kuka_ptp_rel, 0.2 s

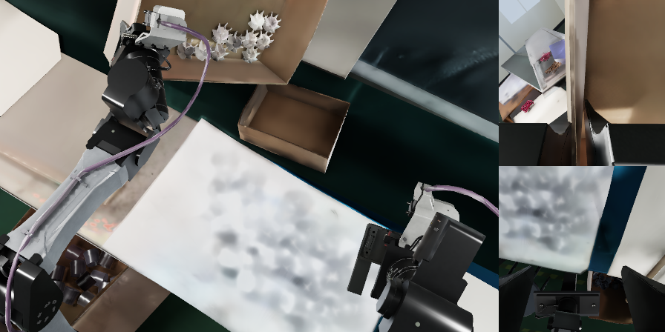R joints -10 84 111 -87 -5 -9, 276 -271 325, 51 -1 -86, 0 -100 1, 87. L joints -9 102 93 19 -40 38, 532 268 413, 85 51 14, 50 -70 -52, 6. Camera 68 -115 1050, 40 14 -91, 33 -94 0

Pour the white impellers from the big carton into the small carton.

L: PTP_REL {A1 -0.11, A2 0.13, A3 -0.11, A4 0.47, A5 -0.20, A6 0.18}
L: GRIP(0.0)
